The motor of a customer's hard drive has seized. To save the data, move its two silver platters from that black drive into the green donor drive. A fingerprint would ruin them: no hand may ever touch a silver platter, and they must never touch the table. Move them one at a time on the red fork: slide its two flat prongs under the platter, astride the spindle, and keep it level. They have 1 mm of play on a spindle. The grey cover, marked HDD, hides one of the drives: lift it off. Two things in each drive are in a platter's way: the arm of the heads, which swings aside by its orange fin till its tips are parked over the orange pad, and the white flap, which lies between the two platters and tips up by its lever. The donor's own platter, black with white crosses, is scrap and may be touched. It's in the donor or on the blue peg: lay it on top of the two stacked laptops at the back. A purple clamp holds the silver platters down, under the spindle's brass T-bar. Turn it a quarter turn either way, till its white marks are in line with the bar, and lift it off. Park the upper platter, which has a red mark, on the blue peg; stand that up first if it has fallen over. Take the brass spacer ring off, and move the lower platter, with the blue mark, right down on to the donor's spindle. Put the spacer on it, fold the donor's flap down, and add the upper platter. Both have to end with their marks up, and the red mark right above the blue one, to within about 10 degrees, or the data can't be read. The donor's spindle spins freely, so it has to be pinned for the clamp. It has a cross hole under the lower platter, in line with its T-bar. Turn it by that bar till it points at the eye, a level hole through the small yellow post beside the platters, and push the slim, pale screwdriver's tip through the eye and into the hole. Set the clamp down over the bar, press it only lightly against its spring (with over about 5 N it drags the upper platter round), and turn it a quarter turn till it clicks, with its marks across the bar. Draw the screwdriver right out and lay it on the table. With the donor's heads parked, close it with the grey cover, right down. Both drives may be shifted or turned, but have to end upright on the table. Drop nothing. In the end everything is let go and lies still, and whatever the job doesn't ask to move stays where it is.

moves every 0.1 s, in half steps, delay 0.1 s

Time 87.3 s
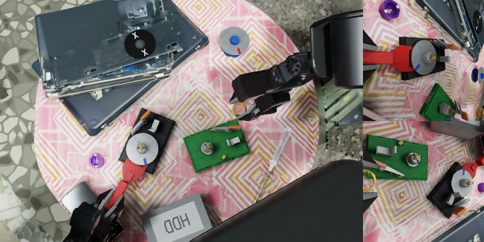C578 R534700298454587482463500593033e629604294 L463714250535567566588500453020e416613165

L507496520
L505496515
L501494509
L500494506
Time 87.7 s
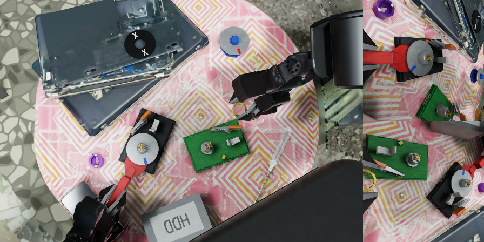C578 R534700298454587482463500593033e629604294 L465714253535567566588500453020e416615166

L498496506
L499496504
L499496504
L499496504
L499496504
L499496504
L499496504
L499498504
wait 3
L499496502
L497494501
L497494501
